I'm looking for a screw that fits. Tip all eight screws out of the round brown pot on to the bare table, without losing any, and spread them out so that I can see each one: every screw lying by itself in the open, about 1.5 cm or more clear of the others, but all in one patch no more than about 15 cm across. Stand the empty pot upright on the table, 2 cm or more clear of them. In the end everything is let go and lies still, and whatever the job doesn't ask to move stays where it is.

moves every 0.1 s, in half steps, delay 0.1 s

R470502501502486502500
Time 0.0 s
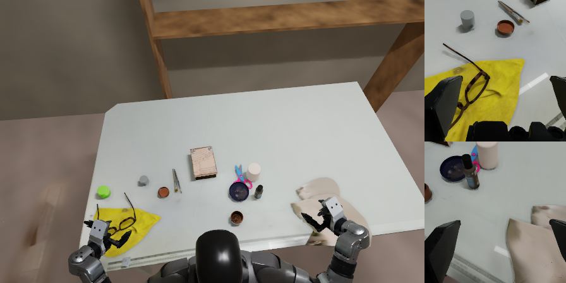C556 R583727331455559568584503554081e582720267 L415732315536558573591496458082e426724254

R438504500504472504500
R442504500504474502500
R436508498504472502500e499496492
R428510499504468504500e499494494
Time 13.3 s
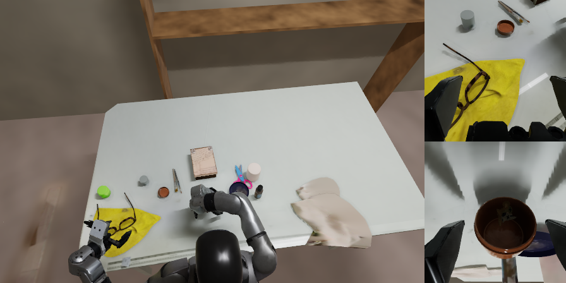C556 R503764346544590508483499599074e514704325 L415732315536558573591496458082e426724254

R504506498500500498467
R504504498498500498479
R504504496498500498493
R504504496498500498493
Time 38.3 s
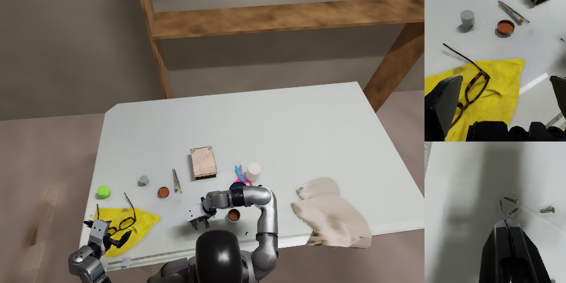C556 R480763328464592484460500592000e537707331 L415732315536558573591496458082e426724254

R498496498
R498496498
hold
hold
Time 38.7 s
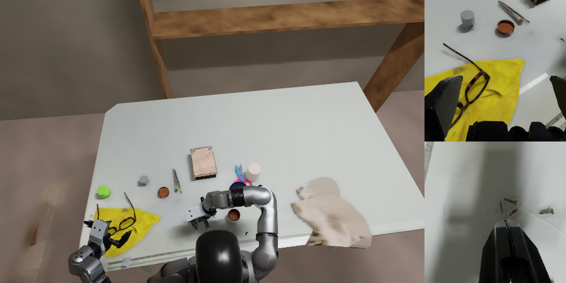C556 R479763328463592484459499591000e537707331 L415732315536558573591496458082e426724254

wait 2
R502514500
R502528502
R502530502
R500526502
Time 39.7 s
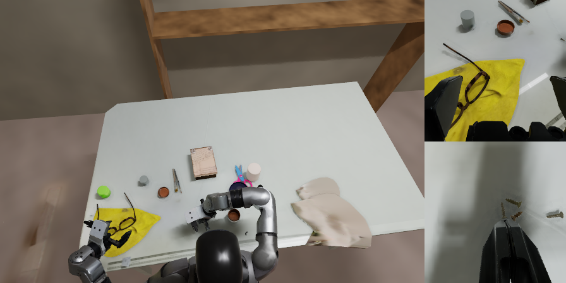C556 R479767327463592484459499591000e536710331 L415732315536558573591496458082e426724254

R485500486
R485500488
R485500488
R485500488
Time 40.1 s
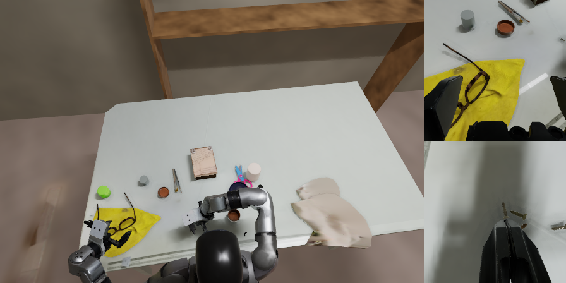C556 R477768325463592484459499591000e534710331 L415732315536558573591496458082e426724254

R485500488
R485500486
R489498489
R493496493
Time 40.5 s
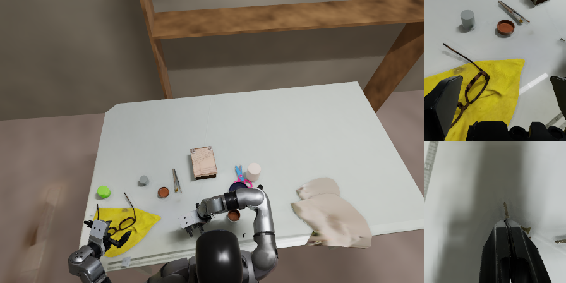C556 R475768323463592484459499591000e532711331 L415732315536558573591496458082e426724254

R498480502
R503466506
R507472509
R507486507
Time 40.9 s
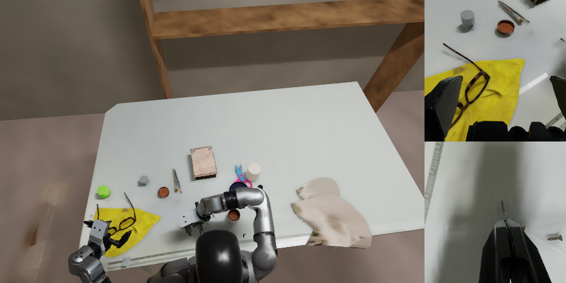C556 R474764324463592485460499591000e532709331 L415732315536558573591496458082e426724254

R508496505
R507498509
R507498513
R503502508
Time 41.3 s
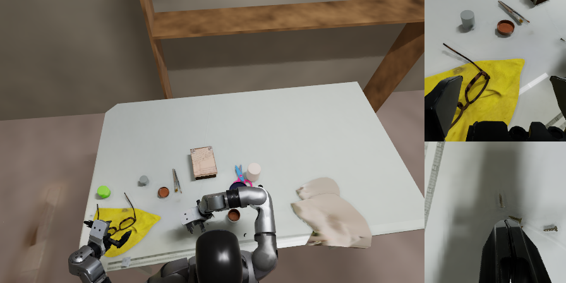C556 R476763325463592484460500592000e533707331 L415732315536558573591496458082e426724254

R502502504e504508500
hold
hold
hold
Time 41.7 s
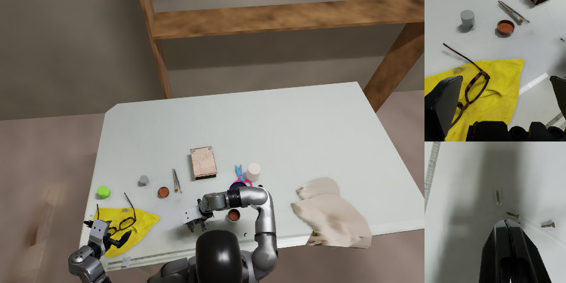C556 R476763326463592484460500592000e534708331 L415732315536558573591496458082e426724254

hold
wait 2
R500514500
R500528500
R500530500
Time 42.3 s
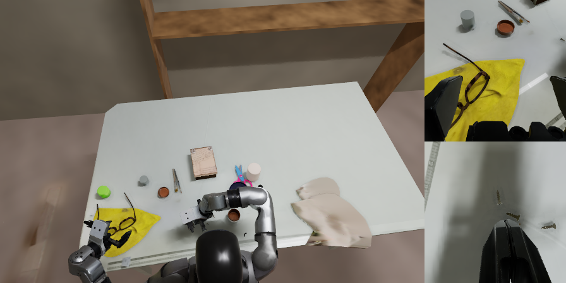C556 R476764325463592484459500591000e534709331 L415732315536558573591496458082e426724254

R500524502
R495510506
R493504507
R487500513
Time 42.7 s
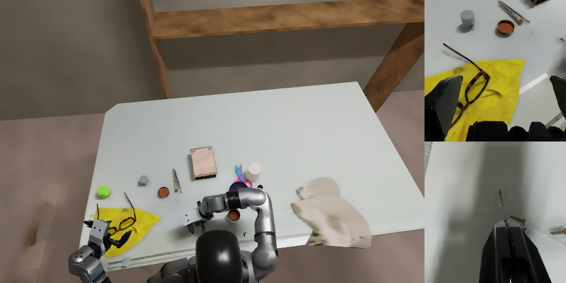C556 R476767325463592484459500591000e533711331 L415732315536558573591496458082e426724254

R484500515
R480500516
R482500518
R480498518
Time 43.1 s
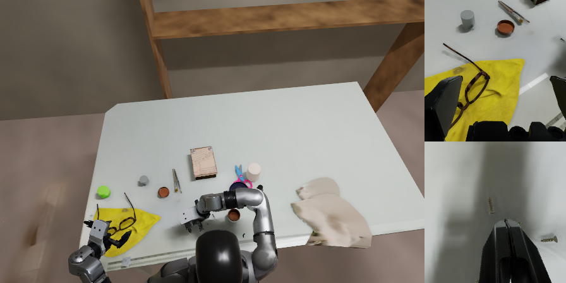C556 R473768327463592483459500591000e531712331 L415732315536558573591496458082e426724254

R482498520
R482498520
R482498520
R486496517
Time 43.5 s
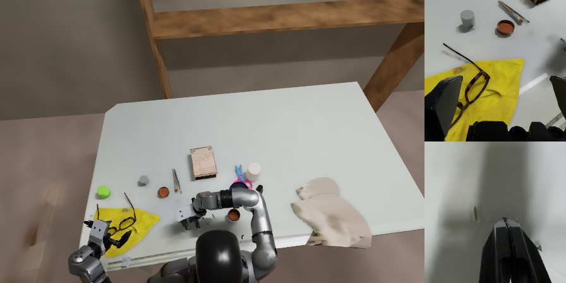C556 R470768329463592483459500591000e528712331 L415732315536558573591496458082e426724254

R491494513
R501478512
R505462511
R529466529
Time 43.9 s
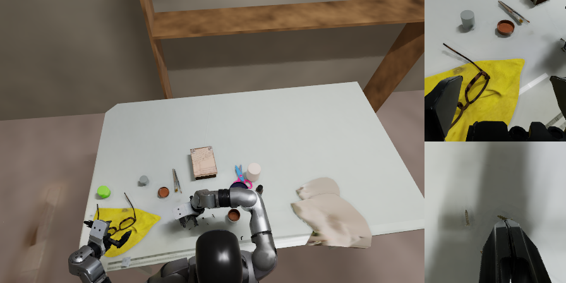C556 R469766331463592484459500591000e527710331 L415732315536558573591496458082e426724254

R548480541
R554492546
R558498546e550506503
R556500546e548508501
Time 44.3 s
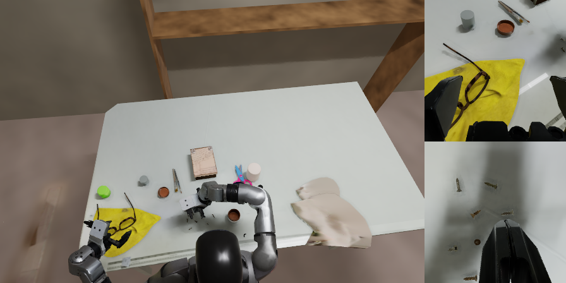C556 R476762338463592484460500592000e533707331 L415732315536558573591496458082e426724254

R553496548
R531494531
R529498527
R526500523
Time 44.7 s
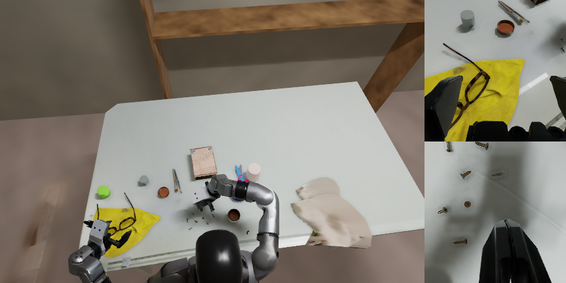C556 R484762344463592484459500591000e540708331 L415732315536558573591496458082e426724254

R529498529
R524498523
R520498520
R518498516
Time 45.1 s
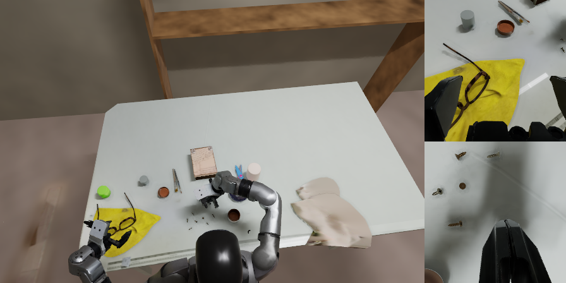C556 R488761347463592483459500591000e542709331 L415732315536558573591496458082e426724254

R515500516
R515498514
R513498513
R513498513
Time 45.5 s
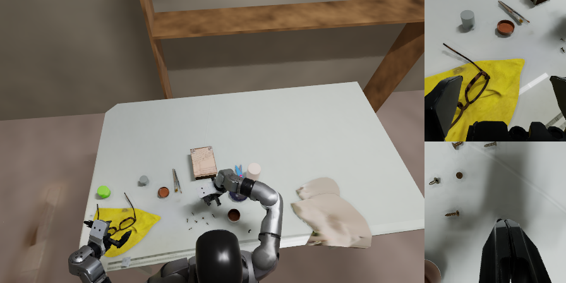C556 R490761349463592484459500591000e543709331 L415732315536558573591496458082e426724254

R511500511
R509500509
R505500507
R503500506
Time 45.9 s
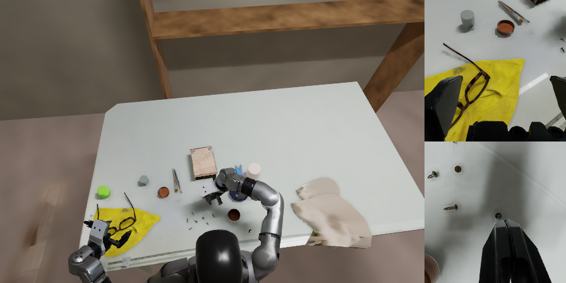C556 R491761350463592483459500591000e544709330 L415732315536558573591496458082e426724254

R504500504
R504500502
hold
hold
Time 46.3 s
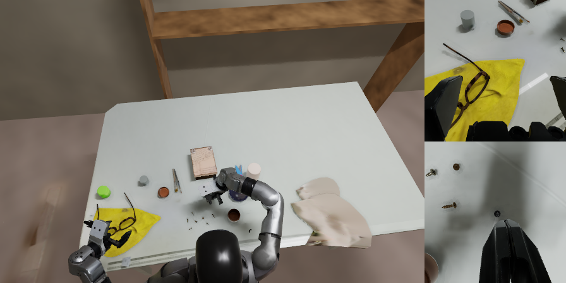C556 R492761351463592484459500591000e544709330 L415732315536558573591496458082e426724254

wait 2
R504510496
R509522493
R507526493
R501522494
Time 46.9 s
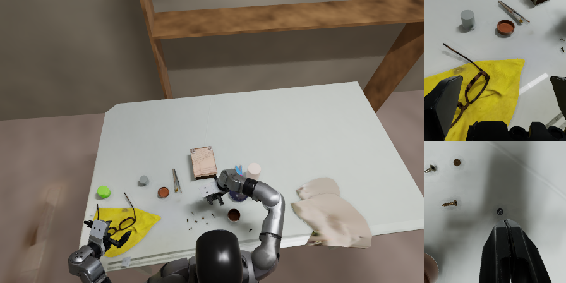C556 R493764350463592484459500591000e545710330 L415732315536558573591496458082e426724254

R492512495
R485508490
R481504490
R481502490
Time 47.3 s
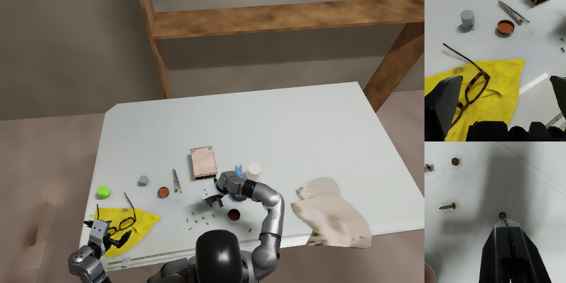C556 R492766349464592484459499591000e544711330 L415732315536558573591496458082e426724254

R481498490
R481494490
R488478495
R496462500
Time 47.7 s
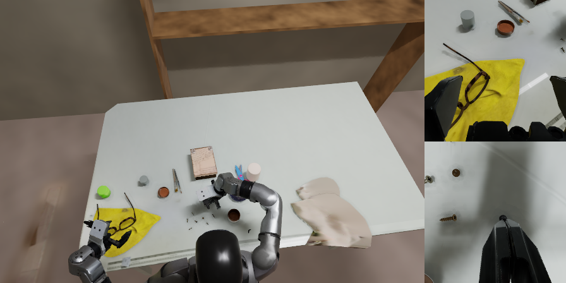C556 R490766348464592484459500591000e543711331 L415732315536558573591496458082e426724254

R511456507
R521460510
R515476508
R504486502
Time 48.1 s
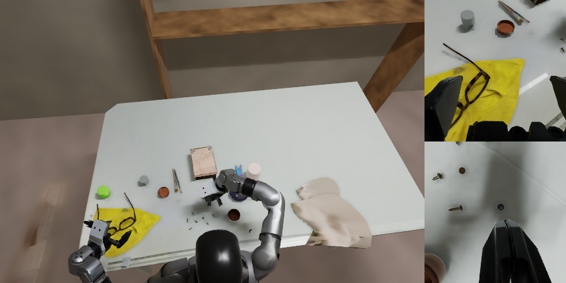C556 R492760349464592484460500592000e544708330 L415732315536558573591496458082e426724254

R498494500
R496494502
R496494502
R496494502
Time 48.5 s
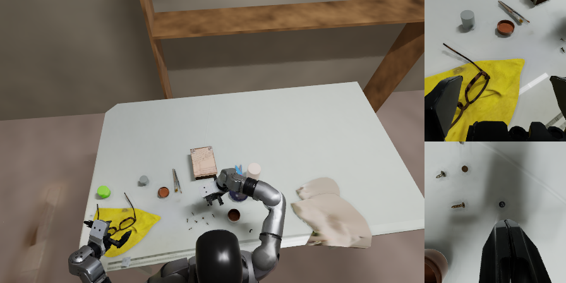C556 R493759349464592484459500591000e545707330 L415732315536558573591496458082e426724254

R498496502
hold
hold
hold
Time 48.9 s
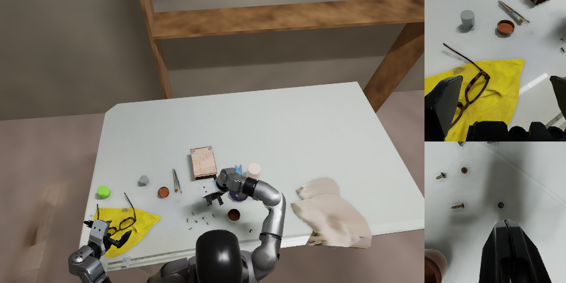C556 R492759349463592484459500591000e544707330 L415732315536558573591496458082e426724254

R479514504
R459530506
R467540507
R489542507
R503534506
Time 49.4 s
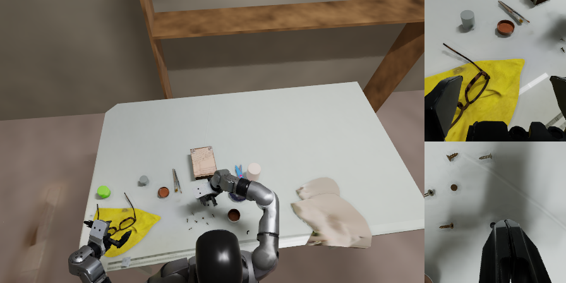C556 R486763349463591483458500591000e540710331 L415732315536558573591496458082e426724254

R504528502
R504516496
R505510488
R504504480
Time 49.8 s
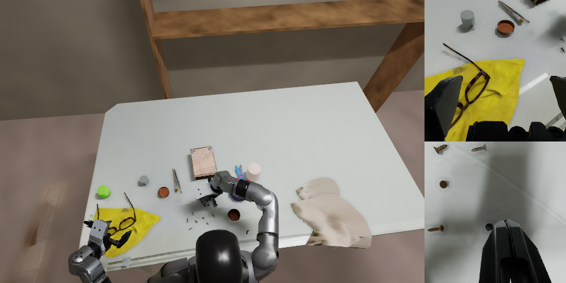C556 R486766350463591484459499591000e540712331 L415732315536558573591496458082e426724254

R504500478
R503498474
R503496474
R501496474
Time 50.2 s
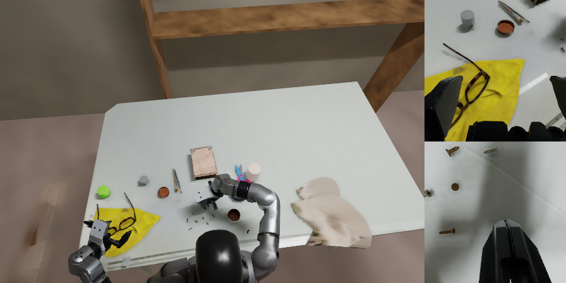C556 R487766346463592485459499591000e541711331 L415732315536558573591496458082e426724254

R500496476
R505482486
R510468497
R519460512e519488496
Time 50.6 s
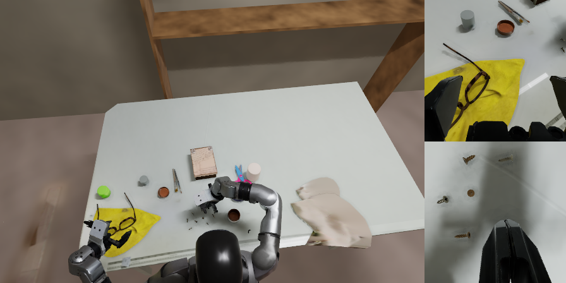C556 R487764343463592485459499591000e543710331 L415732315536558573591496458082e426724254

R526462517e521490494
R518476516
R511492509
hold
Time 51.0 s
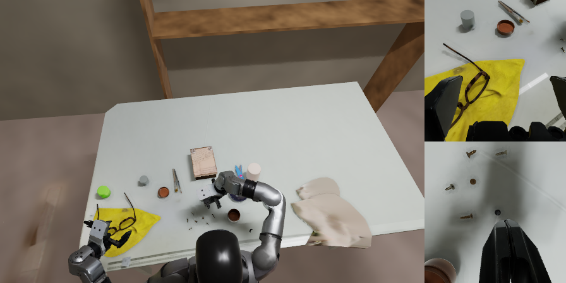C556 R490758346463592484460500591000e545707330 L415732315536558573591496458082e426724254

hold
hold
R508464503497500506520
R514426505495500512520
R517410508494502516540
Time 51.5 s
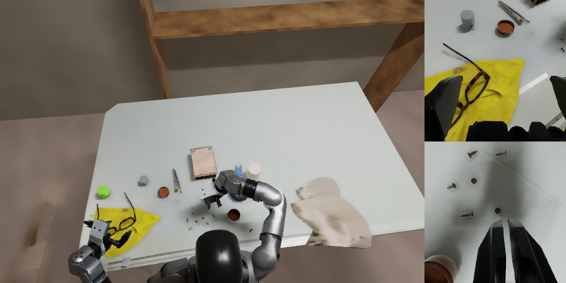C556 R491755346462591484459499591012e546706330 L415732315536558573591496458082e426724254

R516420504492500515540
R516444504490500515540
R516458506490500515532
R510478503495500512519
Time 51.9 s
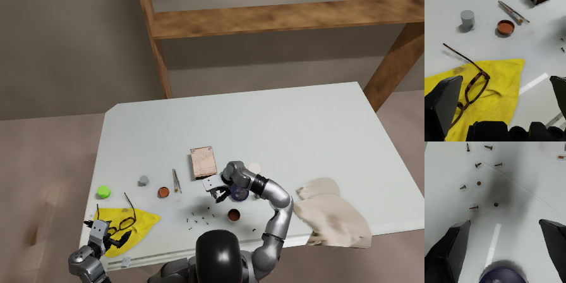C556 R494743347456588482460499592062e550702327 L415732315536558573591496458082e426724254

R504490500497500506507
hold
hold
hold
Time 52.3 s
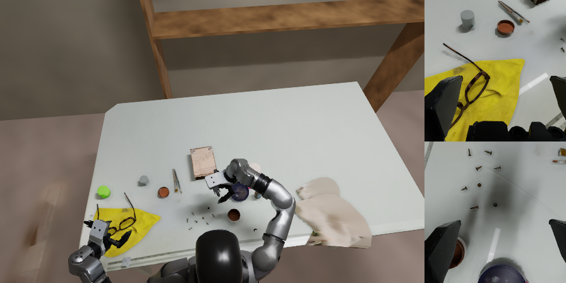C556 R496740348452585480460498592080e552702327 L415732315536558573591496458082e426724254

hold
hold
hold
hold
hold
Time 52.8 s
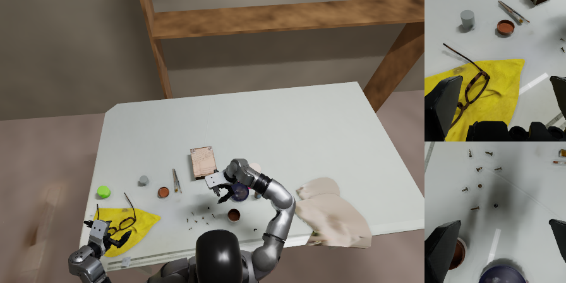C556 R495740348452585480460499592080e552702327 L415732315536558573591496458082e426724254

hold
hold
hold
hold
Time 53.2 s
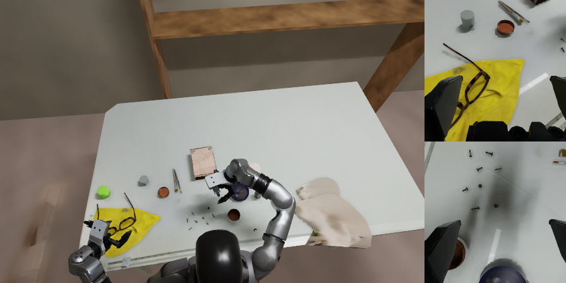C556 R495740348451585480460499592080e552702327 L415732315536558573591496458082e426724254

hold
hold
hold
hold
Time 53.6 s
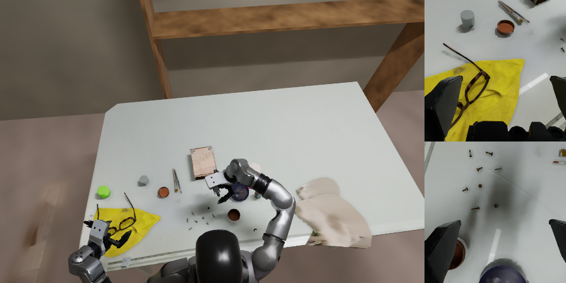C556 R495740348451585480460499592080e552702327 L415732315536558573591496458082e426724254

done
